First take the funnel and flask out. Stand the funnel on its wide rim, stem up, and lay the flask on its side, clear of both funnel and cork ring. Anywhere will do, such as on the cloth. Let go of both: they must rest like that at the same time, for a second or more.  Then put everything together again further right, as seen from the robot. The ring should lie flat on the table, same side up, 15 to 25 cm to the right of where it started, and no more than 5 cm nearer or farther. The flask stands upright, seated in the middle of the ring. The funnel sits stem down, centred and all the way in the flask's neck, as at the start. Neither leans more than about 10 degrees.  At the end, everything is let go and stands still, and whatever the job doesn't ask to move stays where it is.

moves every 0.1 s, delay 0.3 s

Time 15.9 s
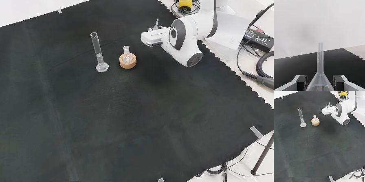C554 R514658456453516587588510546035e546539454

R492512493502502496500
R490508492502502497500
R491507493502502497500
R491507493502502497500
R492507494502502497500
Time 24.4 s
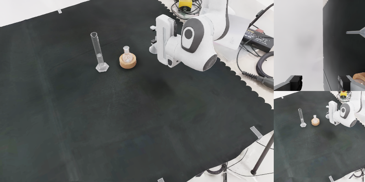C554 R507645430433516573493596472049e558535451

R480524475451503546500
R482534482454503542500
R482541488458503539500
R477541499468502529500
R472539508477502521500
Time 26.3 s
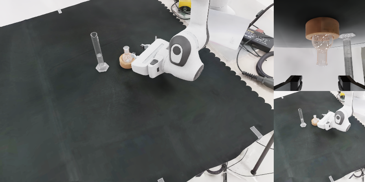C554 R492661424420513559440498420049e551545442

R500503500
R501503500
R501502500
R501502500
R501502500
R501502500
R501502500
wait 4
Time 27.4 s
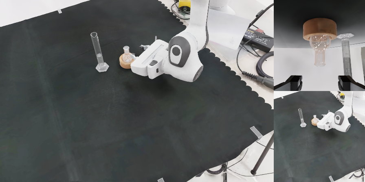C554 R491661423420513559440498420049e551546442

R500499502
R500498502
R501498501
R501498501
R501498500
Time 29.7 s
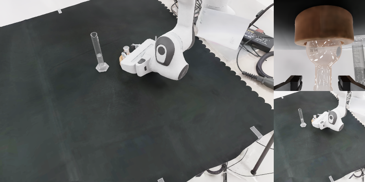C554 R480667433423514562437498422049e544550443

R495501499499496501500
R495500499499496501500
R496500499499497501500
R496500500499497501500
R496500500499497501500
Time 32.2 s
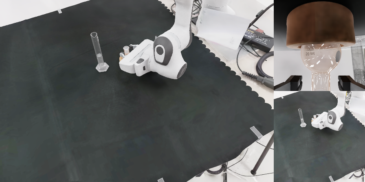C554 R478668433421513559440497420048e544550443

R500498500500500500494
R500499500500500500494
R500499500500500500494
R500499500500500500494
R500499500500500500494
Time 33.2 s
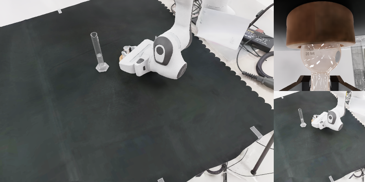C554 R478668433421513559440497420024e544550443

hold
R500484500
R501470500
R504464497496500494500
R507463495493499488500
R514472492488499478500
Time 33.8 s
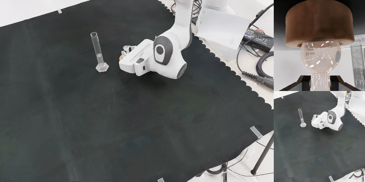C554 R478666433421513559440495420024e546547445

R519480492484500471500
R523489491481500466500
R525494489479500463500
R525501487477499462500
R524506486477499461500
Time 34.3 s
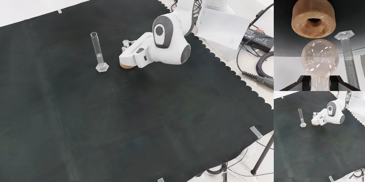C554 R482658428425541552442497418023e552535455

R523514485477499461500
R521519484477498461500
R520526483476498462500
R518531483476498462500
R517535482475498462500
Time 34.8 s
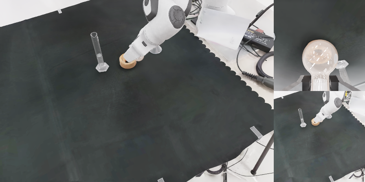C554 R491660422456585530444500417023e555528468

R516540480475498462500
R514541479476498465500
R511541478477499468500
R505538478481500475500
R500535477484500481500
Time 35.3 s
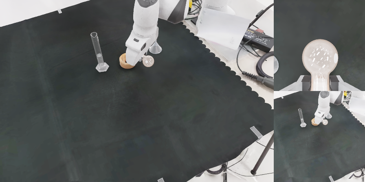C554 R500670419500600503448503415023e546531475

R496532478489501487500
R494530479492501491500
R493520481494502494500
R491513485495502496500
R491509488496501498500
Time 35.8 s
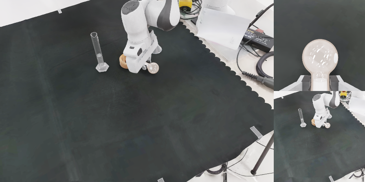C554 R504681417521597490450502414023e532540483

R492507489496501498500
R492507489496501498500
R492507489496501498500
R492507490496501498500
R493507490496501498500
R493507490496501497500
R493507490497501497500
R493507490497501497500
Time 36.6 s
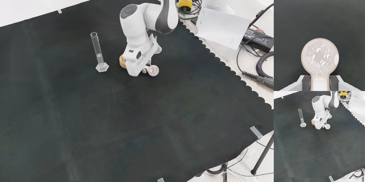C554 R503683416522597489449501414023e528544483

R493507490497501497500
R493507490497501497500
R493507490497501497500
R494507491497501497500
R495506492497501498500
R498505495
R499503498
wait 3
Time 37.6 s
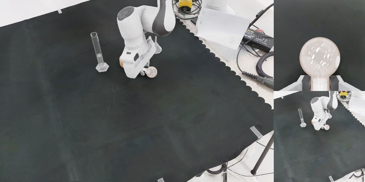C554 R502684413523596486449500414024e527546483

hold
hold
hold
hold
hold
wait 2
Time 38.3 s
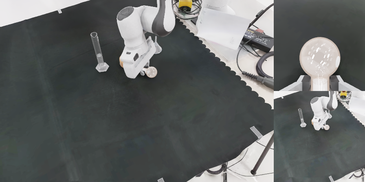C554 R501684413523596486448500414023e526546483

R501501499500500500521
R501501499500500500521
R500501499500500500514
R498498500
R497495500
R497494500
R497493501
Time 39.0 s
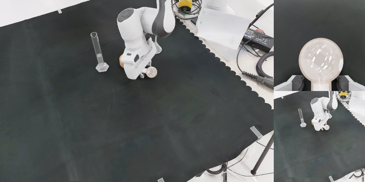C554 R502686413525596485448500414043e525547483

R497493501
R497474502
R496454502501499502500
R489439513503495505500
R482429527505491509500
R471436548509485515500
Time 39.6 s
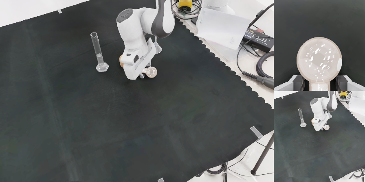C554 R502685412525595483448499415043e527546484

R467446563511480518500
R468468570512478519500
R471485570513478520500
R480508557511483516500
R488523542509487512500
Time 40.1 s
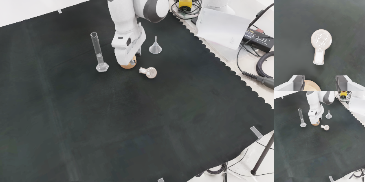C554 R488666422514598488464494407043e535537489

R498519524506491508500
R503511509504495505500
R504501501503498504500
R502494501503499504500
R501492502503500504500
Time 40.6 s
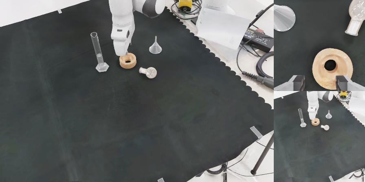C554 R482673437503600498480498402043e536535490

R500491504503500504500
R500491504503500504500
R500491504503500504500
R500491504503500504500
R500491504503500504500
R500491504503501504500
R500492504502501503500
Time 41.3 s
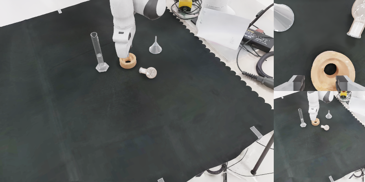C554 R482674437503600498481498402043e535536490

R501493504
R502494504
R503496504
R504496504
R504496504
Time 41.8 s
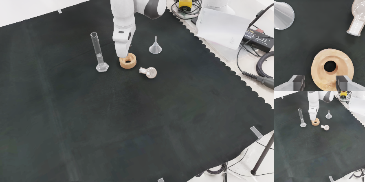C554 R481673437501600499481499402043e536536490

R504496504
R504496504
R504496503
R504496503
R503497503
R502498502
R502498502
R502499501
R502499501
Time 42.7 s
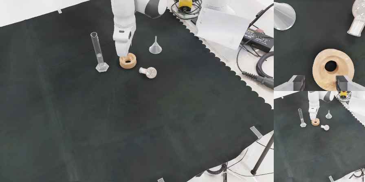C554 R482672437500600499481499402043e537535489

R502499501
R502499501
R502499501
R502499501
R501499501
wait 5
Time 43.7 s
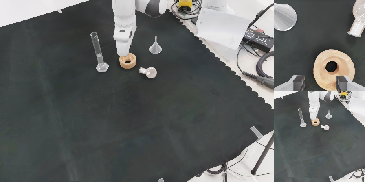C554 R482672437500600500480500402043e537535489

R500511500
R500519500
R501525500
R501524497
R500525496
R499524495
R497523495
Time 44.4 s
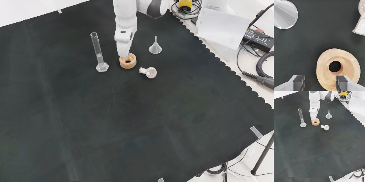C554 R483675439498600501481501402043e536536488

R495522495
R494521494
R493521494
R492521493
R492520493
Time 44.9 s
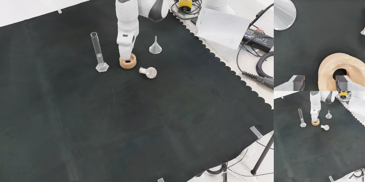C554 R484679440499600501481500402043e534538487

R492517493
R492514493
R493513494
R494512494
R494511495
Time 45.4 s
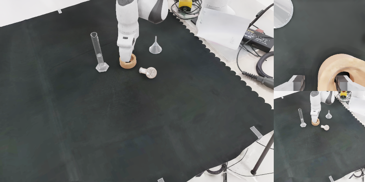C554 R484682439499600500481500402043e532540487

R495509496
R496508496500500499495
R496507497500500499495
R496507497500500499493
R497508497500500499493
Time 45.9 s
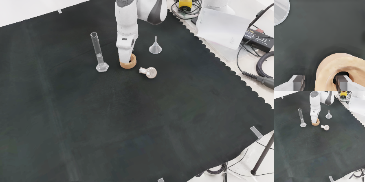C554 R483683439499600500481500402041e530541486

R497508497500500499493
R497508497500500499493
R498508498500500498493
R498508498500500498495
R498508498500500498506
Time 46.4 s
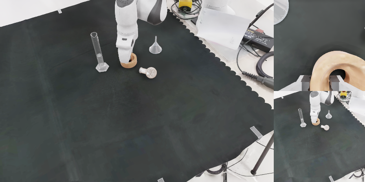C554 R483683438498600500481500402024e530541486

R498508498
R498508498
R498508498
R498508498
R498508498
R498508498
R498508498
R498508498
R498508498
R498508498
R498508498
R498508498
R498508498
R497496502500502498500
R495485506500503498500
R491479519500508498500
R488475532500513499500
R490476531500511499500
R492479537500512499500
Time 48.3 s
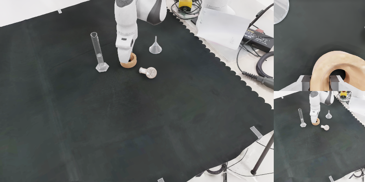C554 R482682439499600500478500402024e531541488

R496482540500513498500
R498484541500514498500
R498487546500515498500
R497488548500516499500
R497490548500516499500
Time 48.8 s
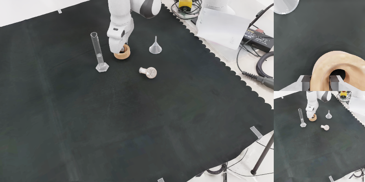C554 R475678452499600500461499408024e533539494

R496492547500517499500
R496494543500516499500
R497495537500515499500
R499494524499511500500
R498496518499510500500
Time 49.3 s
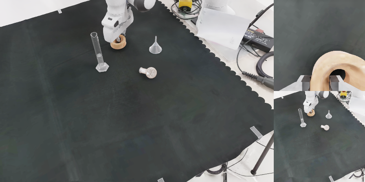C554 R471678469500600501444500417024e534538499

R497497514499509500500
R497499514499508500500
R496500513498507500500
R496500509498506500500
R497502505498505500500
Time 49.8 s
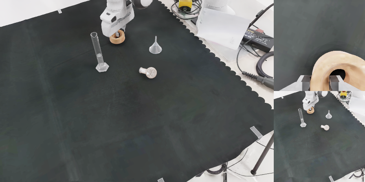C554 R470679478500600502436502423024e534538502

R497505501497504500500
R498508499497503500500
R498510499497503500500
R497510499498502500500
R497507499
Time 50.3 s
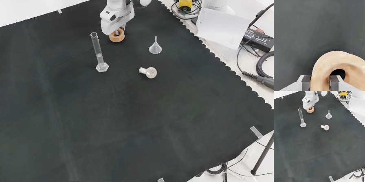C554 R469680480500600502433501426024e534539502

R496504498
R496501497
R497501498
R497501498
R497501498
